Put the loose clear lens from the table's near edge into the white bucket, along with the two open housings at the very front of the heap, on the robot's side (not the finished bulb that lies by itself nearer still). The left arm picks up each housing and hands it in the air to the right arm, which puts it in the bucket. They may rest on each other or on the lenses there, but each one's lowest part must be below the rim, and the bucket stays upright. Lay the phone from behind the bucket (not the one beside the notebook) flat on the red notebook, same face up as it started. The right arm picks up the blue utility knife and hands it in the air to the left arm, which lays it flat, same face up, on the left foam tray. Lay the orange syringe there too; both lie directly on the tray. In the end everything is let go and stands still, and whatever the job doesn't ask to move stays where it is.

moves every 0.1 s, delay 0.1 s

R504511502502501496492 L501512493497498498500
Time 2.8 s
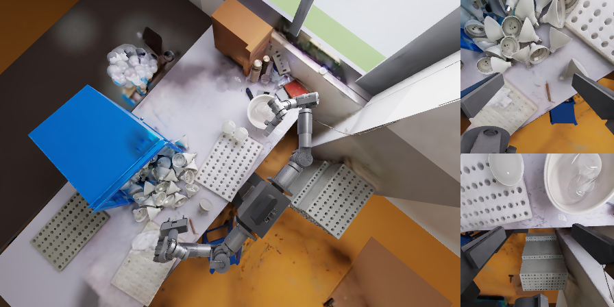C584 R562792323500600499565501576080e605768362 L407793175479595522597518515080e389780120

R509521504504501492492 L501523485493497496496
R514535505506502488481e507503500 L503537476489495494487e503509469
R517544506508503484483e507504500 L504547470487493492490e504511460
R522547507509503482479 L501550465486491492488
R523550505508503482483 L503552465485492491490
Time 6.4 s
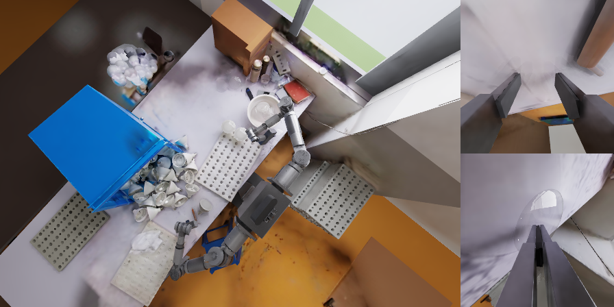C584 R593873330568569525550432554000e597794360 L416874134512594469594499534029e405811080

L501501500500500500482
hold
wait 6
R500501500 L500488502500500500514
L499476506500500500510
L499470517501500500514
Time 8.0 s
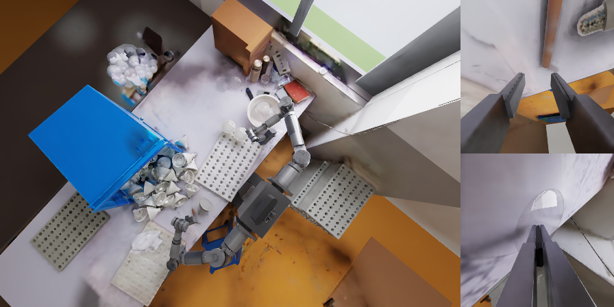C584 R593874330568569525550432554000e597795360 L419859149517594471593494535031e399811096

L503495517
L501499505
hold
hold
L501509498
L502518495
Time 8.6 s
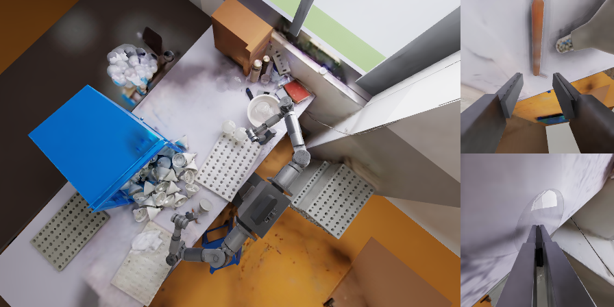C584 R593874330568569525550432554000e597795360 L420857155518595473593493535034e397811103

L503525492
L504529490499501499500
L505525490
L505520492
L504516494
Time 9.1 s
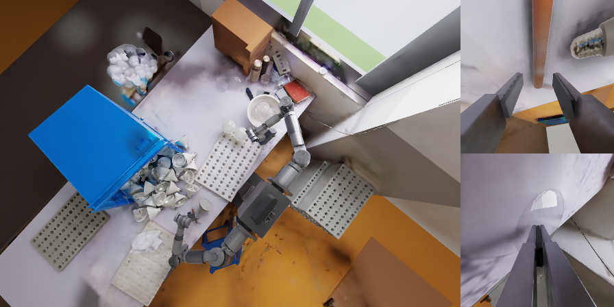C584 R593874330568569525550432554000e597795360 L421870152518595473593493535034e401816097

L503514494e508512494
L502508496500500500466e506510497
L503503499500500500466
L500500500500500500485
L500500500500500500485
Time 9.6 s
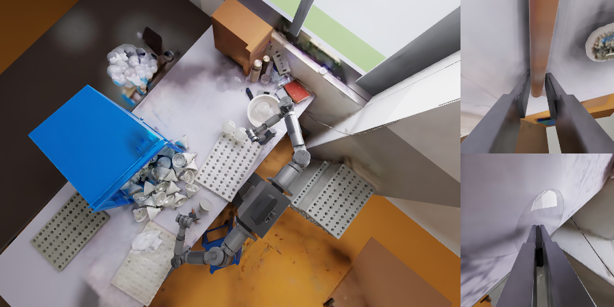C584 R593874330568569525550432554000e598795360 L422874150517595472593493535016e403819095

L500500500500500500485
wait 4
R500501500
hold
R504500497498501500500
R509500495496502499500
R508500496497502499500
R507500496498501499500
R508501495497501499500
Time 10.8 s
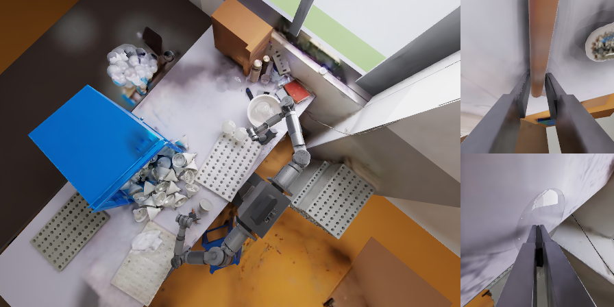C584 R596874329569569521550433555000e600794360 L422874150517595472593493535016e403819095

R508501495497501499500
R505500497
R506495493497501500500e506494502
R503486496
R500483498
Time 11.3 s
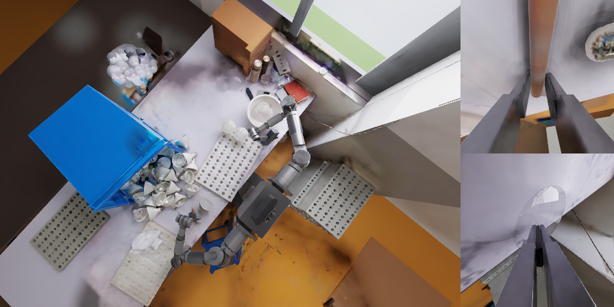C584 R599873326570569517550435557000e602794361 L422874150517595472593493535016e403819095

R499483498
R499491499
hold
hold
hold
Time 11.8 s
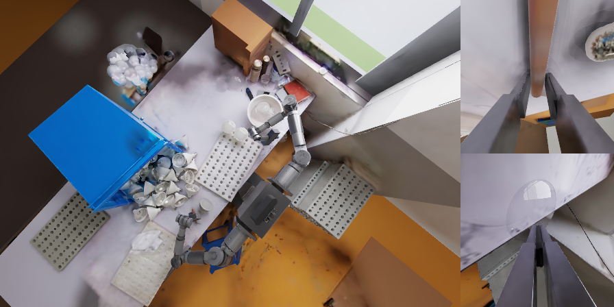C584 R599867326570569517550435557000e602791361 L422874150517595472593493535016e403819095

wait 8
R508493495505498498522 L500487500
R517486489511495497522 L500474500
R516487485515489496530 L495465498
R514488482517485494522 L492460494501501501490
R506495481516480494511e418532468 L478474476501504501490
R499502482515477494506e414538454 L465491460501506501490
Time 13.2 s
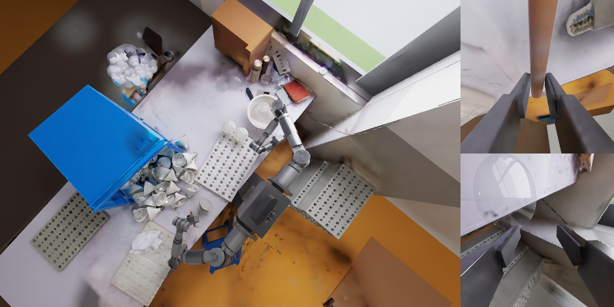C584 R606860319570556545538418543046e584801355 L420860147517594472594492532016e401814094

R495501485515476494508 L462498450499505500490
R495503483514477494506 L462499448499505500490
R497507482514479493507e455551431 L463500448499505501490
R498509482514480493506e463544430 L463500447499505501490
R497518496508487497500 L464499447499504500490
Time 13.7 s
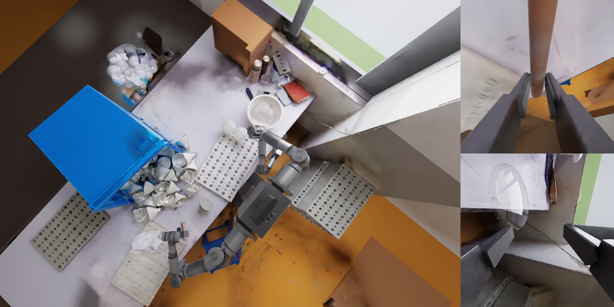C584 R606861313552532579516405528060e553824329 L402858125513595471598493519016e407805073

R502529507502495499500 L464499447498504500490
R507519517e492491501 L463499447499505500490
R511509521e490484505 L463499448499505500490
R507505523 L465499449499504501490
R509504522 L466500451499504501490
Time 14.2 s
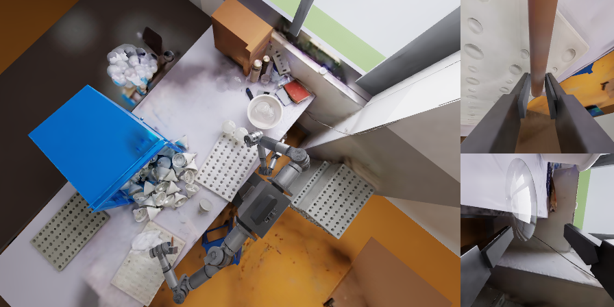C584 R608871318543524587511403522061e548827320 L379858096508595469600493505016e417794056

R506502513500500499460 L477509464499503500490
R502499504500500499460 L488518480
R500500500500500500460e493496496 L496519490
R500500500500500500474e493496495 L500518496
R498499501500499500494 L501510499499500500519
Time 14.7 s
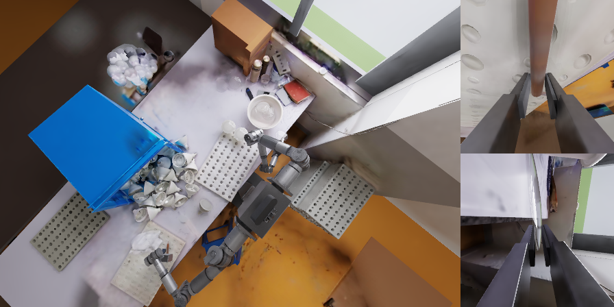C584 R611872322544524587510403522007e548825323 L370864083507595469600494502016e421789052

R500500500500500500495 L501503499499500500519
R500501500500500500495 L501501500500500500509
R500501500500500500495
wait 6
R497489496 L500487500
R494478492 L500474500
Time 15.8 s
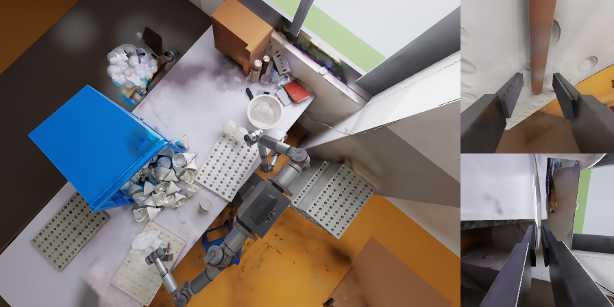C584 R610870322544523587510403521006e547823323 L370866083507594467600493502034e421790052

R490473491 L498462501
R489470491 L498455502
R484463496499505501495 L499453511
R479458502499511500495e484437520 L501453520
R474454511501515501495e492414530 L505464537
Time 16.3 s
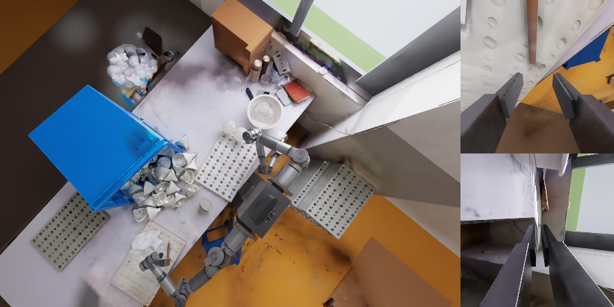C584 R604854318549524584510403522006e543812325 L372845084508594466600492502034e418790055

R470451517502516503495 L508475551
R470456526500514503495 L511481557
R472461534498511503495 L512485559
R475470542497507504495e535420522 L512486560501502500506e473495540
R477478548496503504495e536427514 L513486560501502500506e475487541
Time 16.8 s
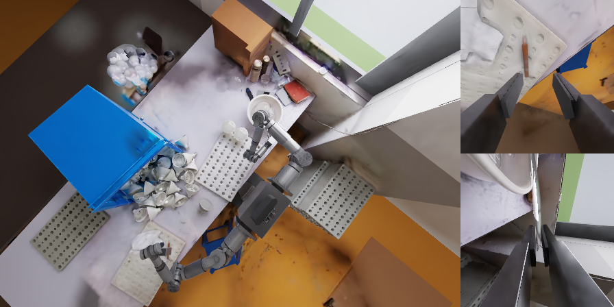C584 R590832330566527570515404524006e551771342 L378833109508594467600493503036e405796073

R478480553497499503495 L512483557
R480484553495498503495 L512484558
R485493554493497504495 L511488559502499501500
R490501556491495505495 L510492561503497502500e485478541
R498513553489494505495 L508497561504493503500e489475535
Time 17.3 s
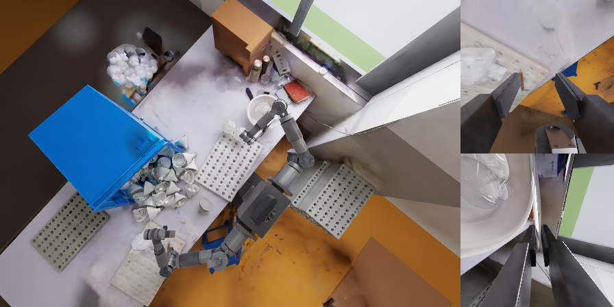C584 R579826356561537570517408535006e570746349 L385826137508595469600494505040e394793095

R505523550488493506495 L503498557505488504500
R508529539490494505495 L500505559507485504500
R508531529492496504495 L498510559507482505500
R505530516495498501495 L497513556508481505494e497496526
R505526505 L497516555509480505494e499499522
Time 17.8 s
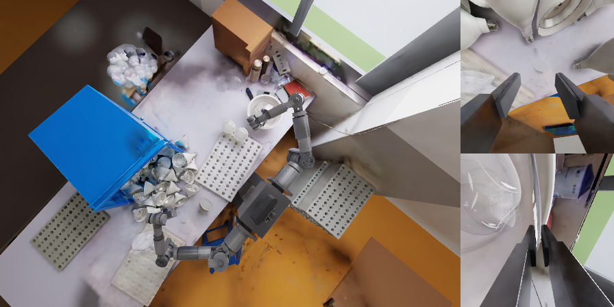C584 R579840380547557567518419556006e594744355 L386829172507598483594499534038e390787114

R502525501 L495515552508479506494
R501524500 L496515551508480505495
R501514499499500500525 L497513540506485504500
R501504499499500500525 L498510529504489503500
R500500500500500500511 L500505515502494501500
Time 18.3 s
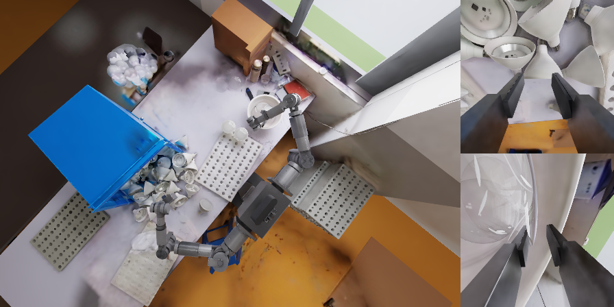C584 R579850381548557567518419556024e592750357 L383836197500600499576500565032e390788124

L501502504
hold
hold
hold
R496494493 L501511499500501500495
R491487487 L502523499500502500495
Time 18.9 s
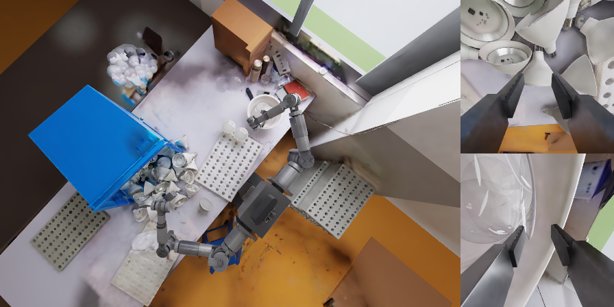C584 R579850381548558567518420556030e592750357 L383837200500600501574500568031e390789126

R489473488 L503532498
R491461490 L502536497500502500500
R489453491 L502531497
R488449490499500502500 L501524498
R479454484496501506500e516477491 L504513493
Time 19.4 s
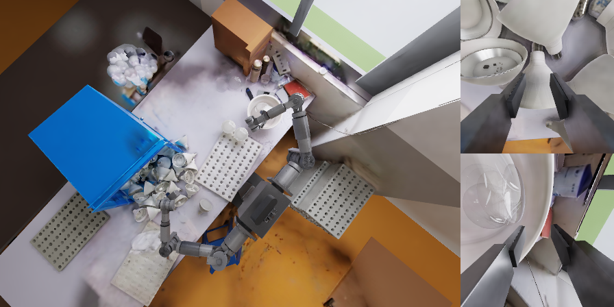C584 R576835375549558566518420557030e592741354 L384852200500600501576499566028e391796123

R471460478493503509500e512483493 L508504486
R468471474491504511500 L508501484
R465478472490504512500 L508500484
R471484477492502509500 L508500485
R478488484494502507500 L508501485
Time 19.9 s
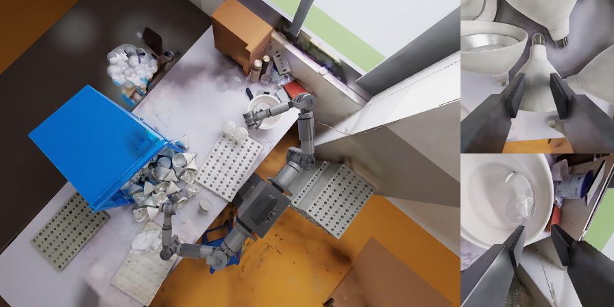C584 R560816361541574553534434567030e597732350 L388855194500600502576499565028e392799117

R489494492497501503500 L509501484
R497498499 L509502483
L500500500500500500500
L500500500
L506500496
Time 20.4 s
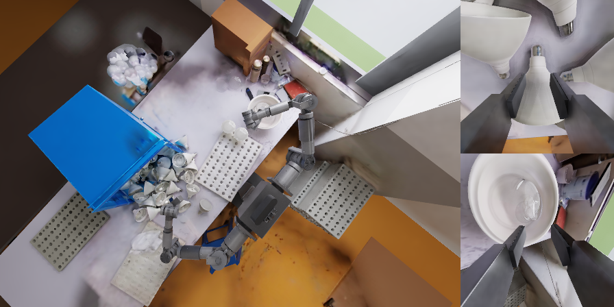C584 R556813358538578549537438569030e596731349 L390855190500600502576499565027e392799113

L502501496
hold
hold
L498508502496501503510
L496517505493502506510
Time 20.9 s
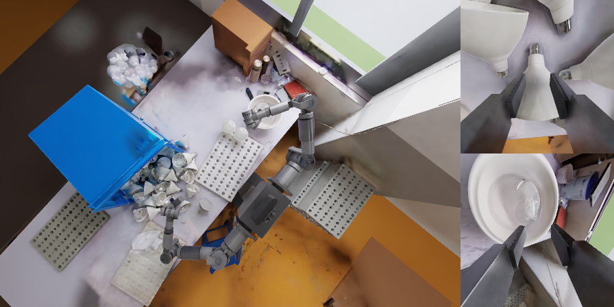C584 R556813358538578549537438569030e596731349 L391855189500600502576499565027e392799112

L498524506494502505510
L498528503495501503507
L499527500497500501500
L500524499
L499520498
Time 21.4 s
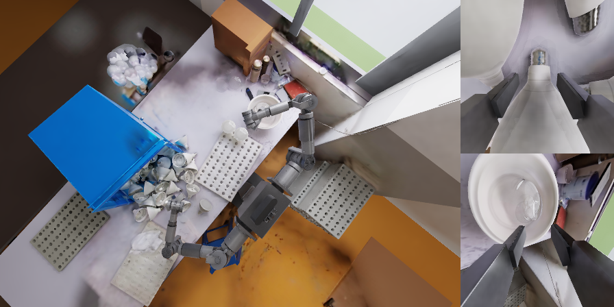C584 R556813358538578549537438569030e596731349 L389868191492599493576511564044e393803118

L499517498
L500510498500500500460
L501503499500500500460
L500500500500500500469
L500500499500501500469
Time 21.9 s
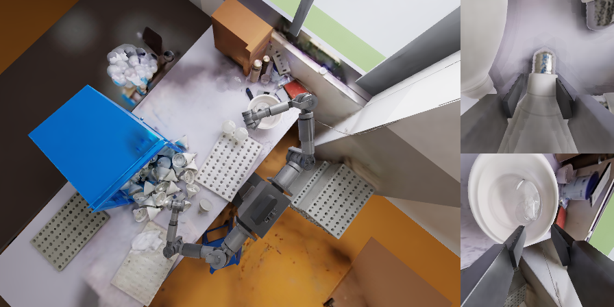C584 R556813358538578549537438569030e596731349 L389873190492599493576511564032e394806117

L500500499500501500469
hold
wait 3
R492497491496501504500 L500490500
R483495482492501508500 L500479500
R472492473488502512507 L499468502
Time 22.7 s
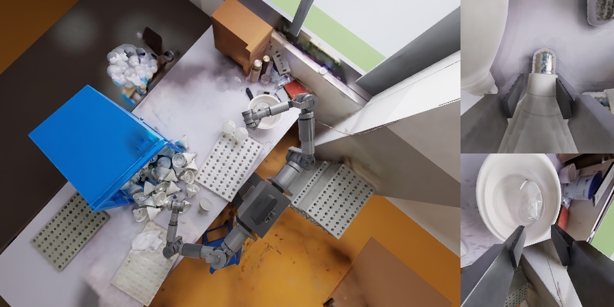C584 R555813356537580547538440571030e596731349 L389872190492599492577511563032e394806117

R465489465485503515507 L499461502
R462488462483503517506 L500454504502501501490
R461487460482503518505 L501450506503503500490
R461487461482504517505 L506446512506508500490
R461488461483504517500e502517509 L510442517510513500490
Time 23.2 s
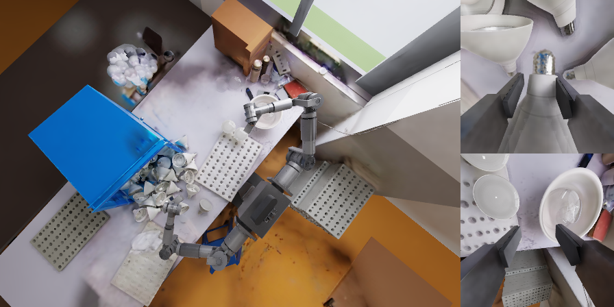C584 R534807335510598517555480581042e599733350 L390849191493600495579509560032e391796119

R460489461483503517500e502520510 L519450526513517500490
R460490460481503517500 L527459534515519500490
R460489461482503517505 L535470539515520499490
R461490462482503517505 L538478542515520499490
R461491462482503517500 L540482543514521499490
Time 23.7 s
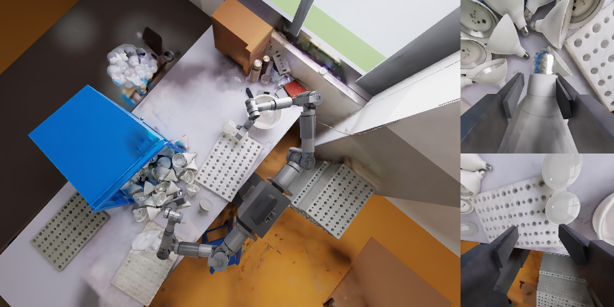C584 R513801315480597487560523577048e600740354 L402828205496598519594497534032e390790122

R461491463482503516500 L541484543514521498490
R461491463482503516500 L541485543514521498490e504514524
R460493463482503516500e493534510 L542485542514521499490e505516526
R462494464483503516500e490536509 L544485543515521498490
R464494463483502515500 L542485543514521498490
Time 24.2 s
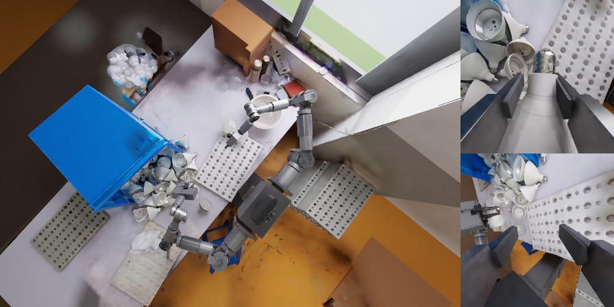C584 R488794292446572457547568556049e599754359 L426818231513588546599491488032e392795135

R472496471486501511500 L542486542514520498490
R479498478490501508500 L543485542514520498490
R490500489495501504500 L542485542514521498490
R499502497 L542485542514521498490
L542486541513520498490
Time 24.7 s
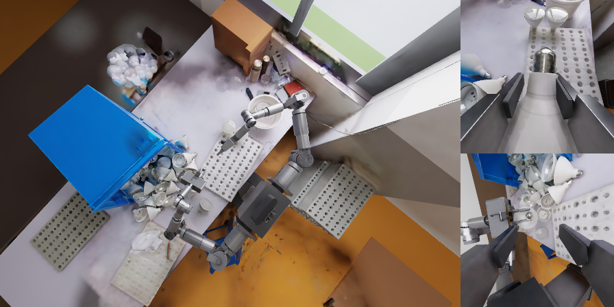C584 R476792281434553447535584541049e595765360 L448810254537572559586498448032e397801149

L542485540513519498490
L534488532510515498490
L526492524507512498490
L513495512504506499490
L504498503
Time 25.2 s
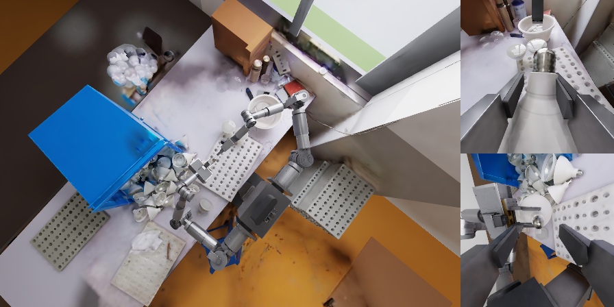C584 R476792281434553447535584541049e595765360 L464804270555560558568509427032e403804164

hold
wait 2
R495506493499501501500
R491512487499503503500
R489516483500503503500
R488517482500503503500
